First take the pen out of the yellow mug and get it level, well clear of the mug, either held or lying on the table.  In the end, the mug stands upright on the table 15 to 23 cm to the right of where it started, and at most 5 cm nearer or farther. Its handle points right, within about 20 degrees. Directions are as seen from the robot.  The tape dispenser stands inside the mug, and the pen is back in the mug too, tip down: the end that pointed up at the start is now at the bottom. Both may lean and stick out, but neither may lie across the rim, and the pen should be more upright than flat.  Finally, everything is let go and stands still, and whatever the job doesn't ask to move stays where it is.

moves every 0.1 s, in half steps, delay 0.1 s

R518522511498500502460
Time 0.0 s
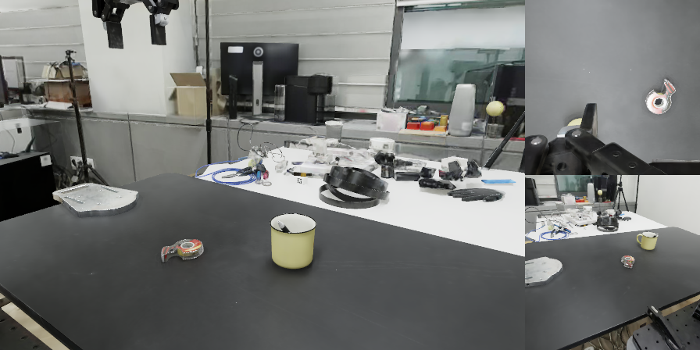C517 R457496392500600495415503553088e394414295

R534544520495498503460
R553562530493498505460
R551554529495498503460
R559556531493496504467
R566554534493496504477
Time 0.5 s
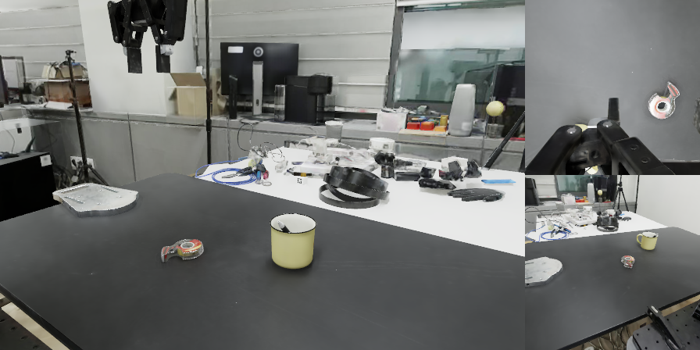C517 R462505395497600492416502554048e399412302

R573560539493496504485
R561544531495496503495
R563550532493494504500
R568552533492494502500
R575560538492494502500
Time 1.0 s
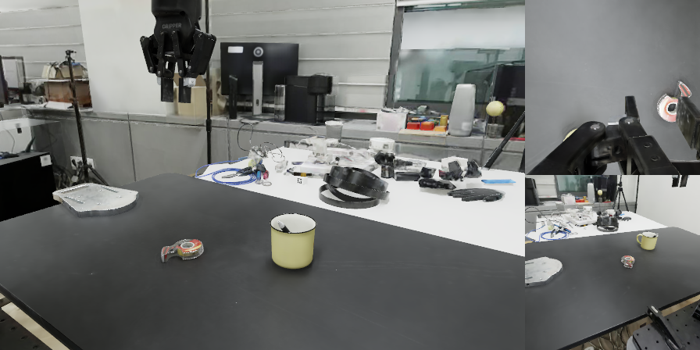C517 R469514399494599488415501553034e407410314

R561546531494496501500
R563552532495496503500
R566554534495494503500
R573560539493494504500
R561548531494494501500
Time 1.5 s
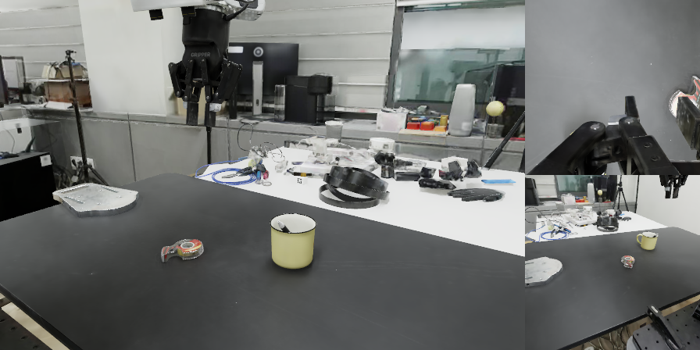C517 R478526404490598483415501552034e418411328

R565552532494494501500
R568556535494494501500
R575562538492494502500
R563548530494496501500
R565554532494496501500
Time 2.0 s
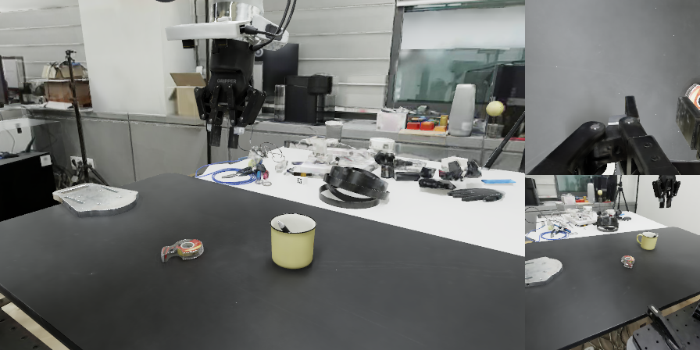C517 R487536410488597478414501551034e428416340

R568556533495494503500
R572562537493494504500
R561548529494494501500
R563552530493494504500
R565554530491494504500
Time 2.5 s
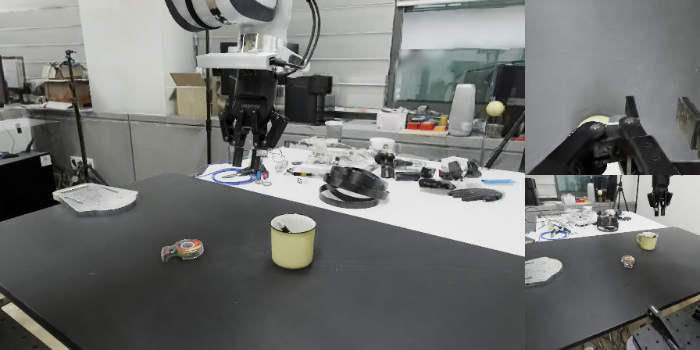C517 R495546414486596476414500551034e436423350

R570558533491494504500
R558544525491496504500
R560548527491496504500
R563550528491496504500
R567552530491494506500
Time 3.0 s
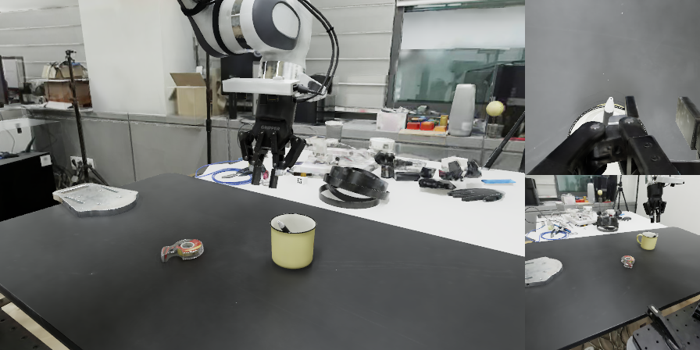C517 R503556419484595472413500550034e445433359

R558544523491494504500
R553542522491494504500
R549534519493496504500
R544528518493496504500
R542522516495496503500
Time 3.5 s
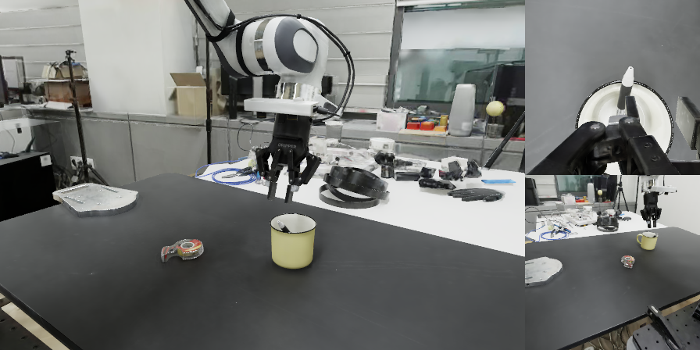C517 R511566424481593468413500549034e452445367

R537518513494496501500
R533514510496496501500
R528510507496496501500
R525508505496496501500
R525506503496496501500
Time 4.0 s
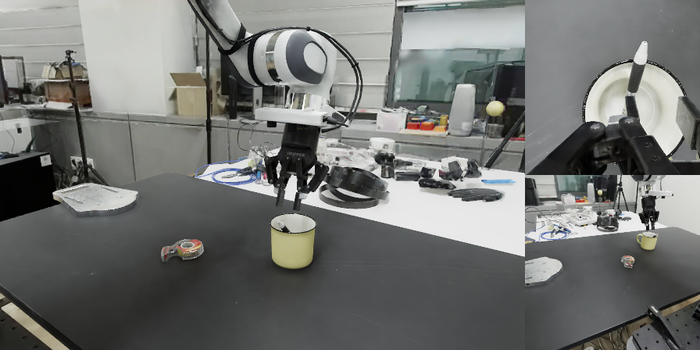C517 R515570426481592466413500549034e455452370

R525506503494496501500
R523502502496496501500
R518500500496496501500
R516496497
R513494495
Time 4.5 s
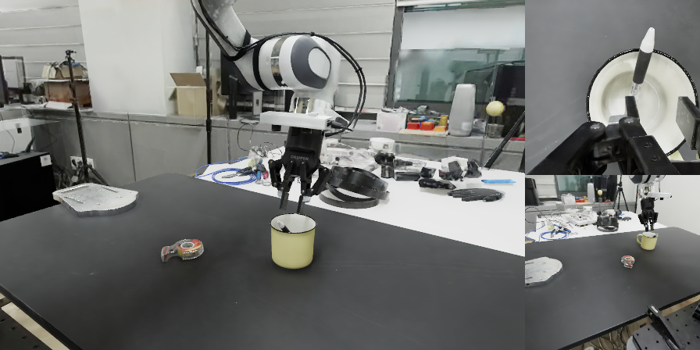C517 R516572427480592465413500549034e457456371

R513492493
R511492494
R509492494
R505496497
hold
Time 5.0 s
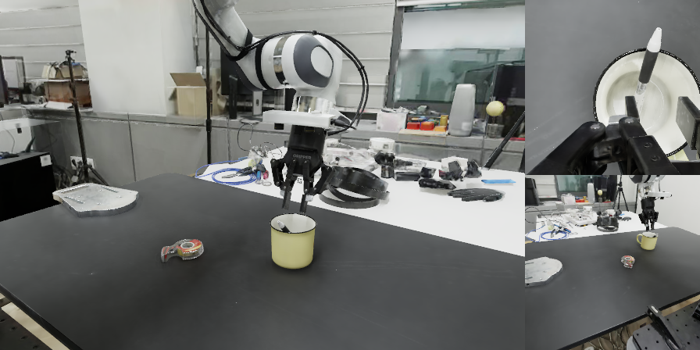C517 R518571427481591464412500548034e457456371

hold
hold
hold
hold
hold
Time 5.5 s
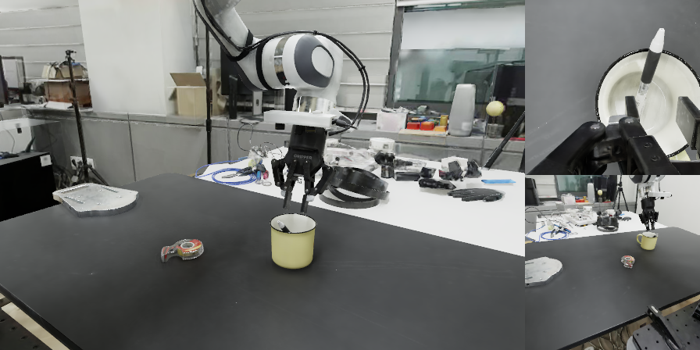C517 R518571426481591464412500548034e457457371

hold
R499494496500516500500
R498488490500532500500
R493512483500534500500
R484532483502530502500
R479544486502524502500
R476552491504518501500
R479552498506514499500
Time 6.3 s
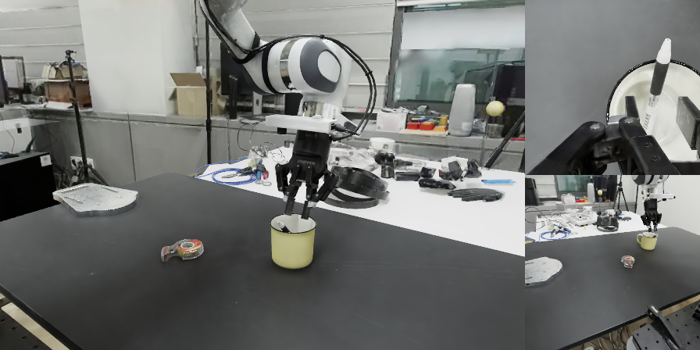C517 R518575422476590464419501558034e459457370

R482544500506512499500
R484536501506510499500
R484528503506510499500
R487526505506510499500
R487524505506510499500
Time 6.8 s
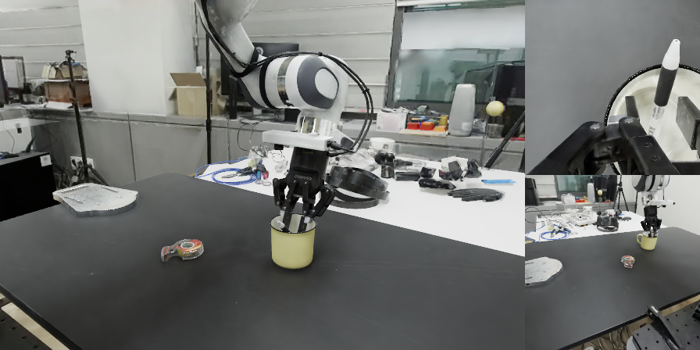C517 R517581421476590465419501558034e459459371

R487524505506510499500
R487524505506510499500
R487518505506510499500
R489514504506510499500
R489510506506510499500
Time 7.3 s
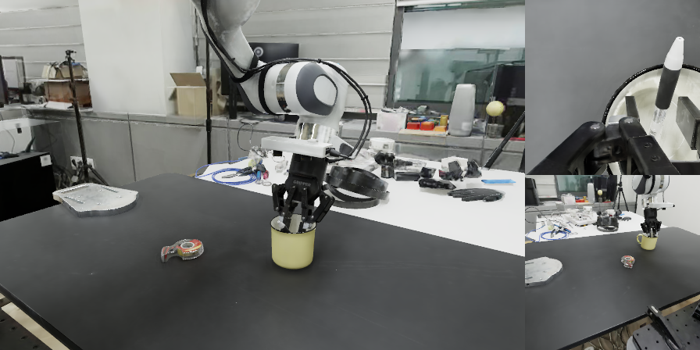C517 R516583421476590465419501559034e459460371

R489508506506510499500
R489508506504510499500
R489508506504510499500
R491504504504508499500
R495502503
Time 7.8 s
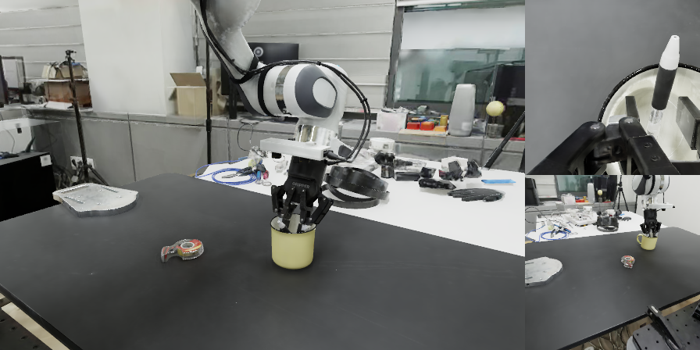C517 R515585421475591467421500561034e459460371

R496498501
R498494498
R500492498
R500492498
R500492498
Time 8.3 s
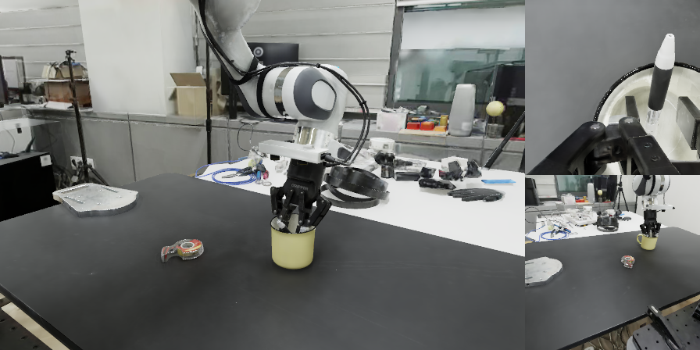C517 R515585422475591468422500562034e459459371

R498496498
hold
hold
hold
hold
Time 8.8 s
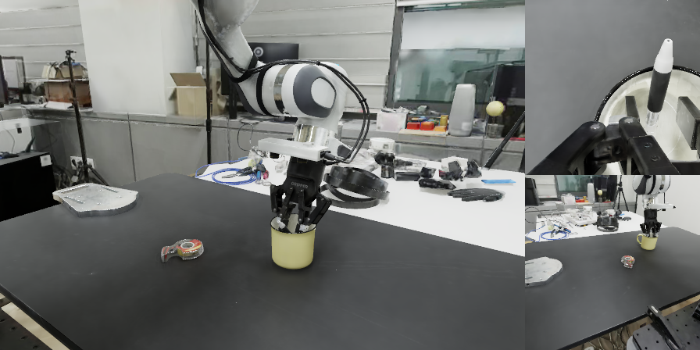C517 R515584421475591468422500562034e459458371

hold
hold
R502502502500498500466
R502502502500498500466
R502502502500498500469
R502502502500498500478
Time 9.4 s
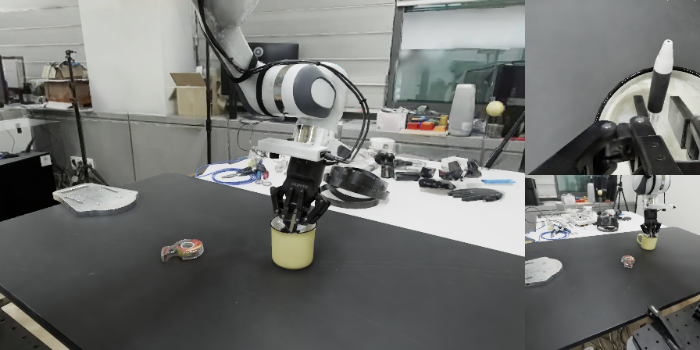C517 R515584421475591468422500562013e459458371

R502502502500498500487
R502502502500498500490
R502502502500498500490
R502500502500498500490
R497478496
R492454489
R486424482
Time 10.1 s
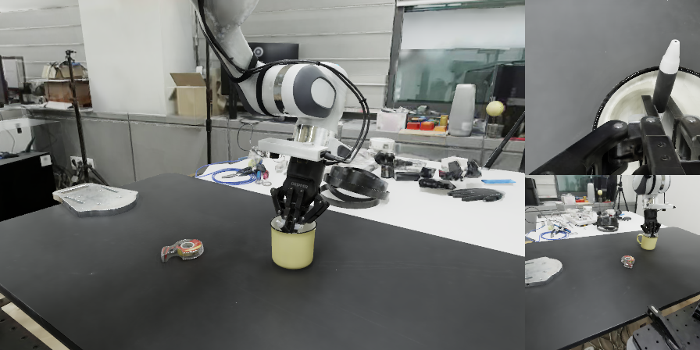C517 R515583422475591468421500562010e458456370

R478400472
R470378461
R466366452
R472382432504488497490
R481404412511476492490
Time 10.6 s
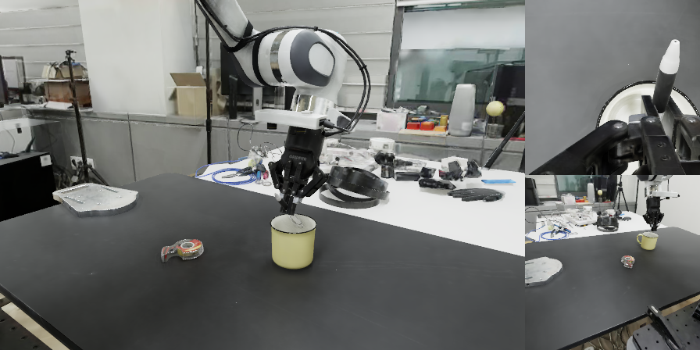C517 R514567420476592470421499562010e455447366

R490444400518466488490
R495476395524462485490
R496502397526460487490
R496516399528460488490
R498524407528458488490
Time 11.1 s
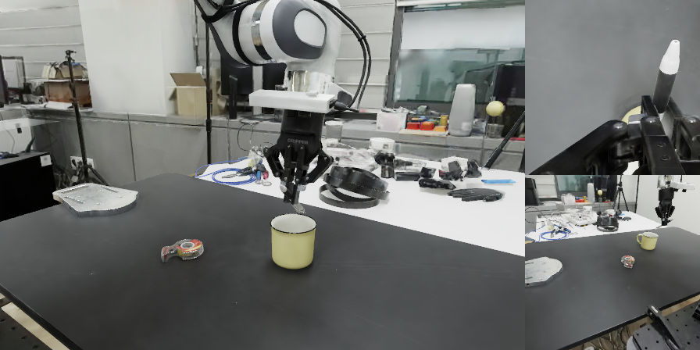C517 R515561406488597481409497542010e448430353

R497526415531458490490
R497528423533458491490
R496528429533458493490
R497530433533460493490
R500530437534460495490
